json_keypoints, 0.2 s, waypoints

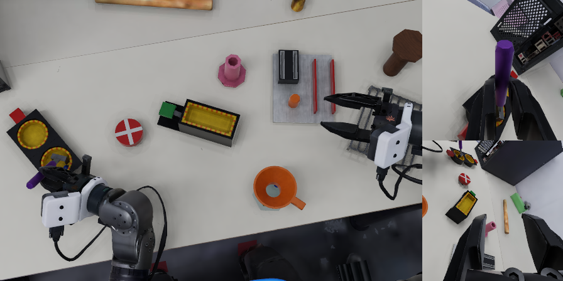R 287 -183 224, 45 86 -24, 68 -15 72, 33. L 311 271 92, 57 78 -25, 72 -32 61, 13. Camera 77 36 958, 26 -5 -96, -20 -98 0
{"right": {"points": [232.6, -286.1, 253.0, 268.5, -178.7, 205.2, 304.6, -187.0, 243.4]}, "left": {"points": [243.5, 176.6, 122.1, 323.2, 265.4, 101.8, 299.6, 276.1, 81.7]}}

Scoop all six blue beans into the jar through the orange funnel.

{"right": {"points": [232.7, -286.2, 253.0, 268.2, -178.6, 204.9, 304.9, -187.0, 243.8]}, "left": {"points": [243.3, 180.0, 119.8, 321.5, 267.7, 93.7, 306.7, 275.3, 82.6]}}
